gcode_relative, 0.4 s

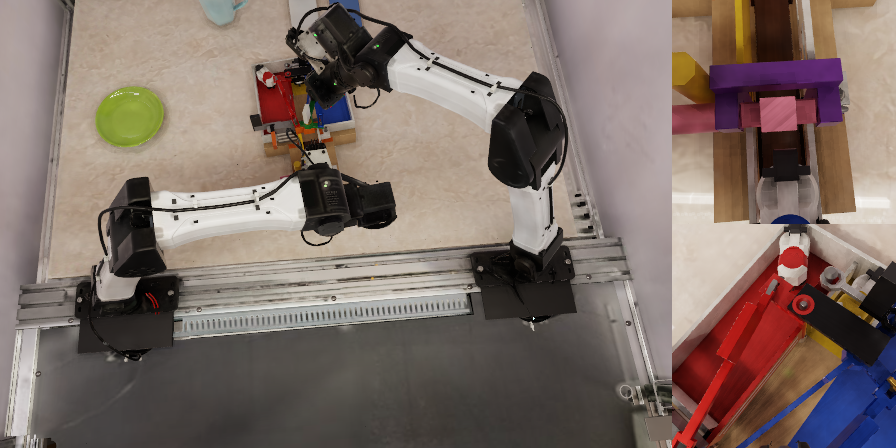R 366 -3 129, 32 48 -82, 70 -70 -14, 12. L 134 -6 119, 45 3 -89, 9 -100 1, 25. Camera -143 -11 912, 28 -2 -96, -8 -100 0

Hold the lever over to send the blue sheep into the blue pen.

T1 G91 G1 X-3.2 Y-1.6 Z0.6 A-0.6 B-0.2 C-2.4 S0.4
T2 G91 G1 X7.8 Y1.2 Z-3.8 A0.2 B-1.6 C0.1 S13.9
